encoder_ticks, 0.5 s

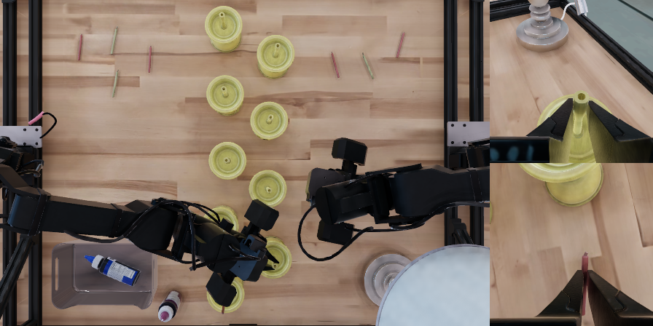R joints 11 85 50 -35 1 24, -60 -156 70, -6 35 -93, 97 -20 -14, 3. L joints -17 115 69 15 10 6, -189 -51 112, -42 -75 -51, -88 48 1, 9. Camera -7 -5 852, 0 0 -100, 0 -100 0
2178,3017,2615,1655,2054,2325,3,1858,3352,2833,2217,2163,2113,9

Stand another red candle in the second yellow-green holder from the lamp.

2190,2944,2543,1798,2047,2236,0,1858,3352,2833,2217,2163,2113,3
